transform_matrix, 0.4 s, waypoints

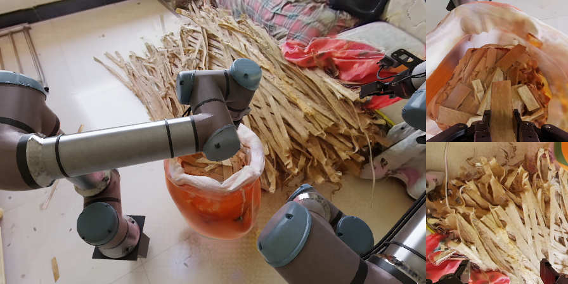R 379 -442 745, 51 1 -86, -4 100 -1, 88. L 255 36 599, -6 16 -98, 94 34 0, 30. Camera -150 50 1265, 53 0 -85, 5 -100 2
right matrix: -0.861 -0.038 0.508 0.379 -0.039 0.999 0.008 -0.442 -0.508 -0.013 -0.861 0.745; gripper: 0.088
left matrix: -0.339 0.939 -0.057 0.255 0.925 0.343 0.164 0.036 0.174 0.003 -0.985 0.599; gripper: 0.030

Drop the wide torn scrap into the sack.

left matrix: -0.339 0.939 -0.064 0.258 0.925 0.345 0.161 0.044 0.173 -0.005 -0.985 0.618; gripper: 0.044
